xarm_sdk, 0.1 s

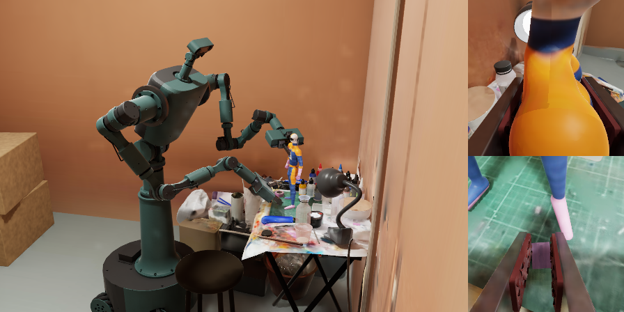R 687 -7 34, 62 39 -68, 53 -85 0, 12. L 721 60 242, 59 -76 -26, -79 -62 1, 33. Base. Camera 1148 -1611 844, -36 87 -34, 92 39 0
right.set_servo_cartesian([686.8, -7.4, 33.6, -179.9, -47.3, 32.0])
right.set_gripper_position(118)
left.set_servo_cartesian([720.8, 59.5, 242.4, 178.9, -74.7, -50.8])
left.set_gripper_position(324)
base.move(0.0, 0.0, 0.0)

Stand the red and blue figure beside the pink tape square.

right.set_servo_cartesian([687.9, -9.3, 30.4, -180.5, -47.2, 32.0])
right.set_gripper_position(53)
left.set_servo_cartesian([720.8, 59.5, 241.4, 178.9, -74.7, -50.9])
left.set_gripper_position(263)
base.move(-0.1, 0.0, 0.0)
